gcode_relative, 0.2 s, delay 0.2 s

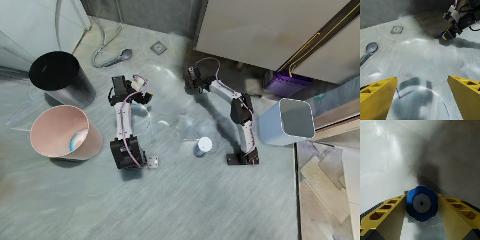R 516 -15 49, 52 25 -81, 41 -91 -2, 55. L 369 293 197, 63 -44 -64, -58 -81 -1, 94. Camera -119 185 1045, 34 -10 -93, -4 -99 10

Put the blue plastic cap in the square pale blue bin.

T1 G91 G1 X-15.5 Y-16.5 Z5.3 A0.7 B0.3 C-3.7 S34.7
T2 G91 G1 X0.0 Y0.0 Z0.0 A0.0 B0.0 C0.0 S94.2
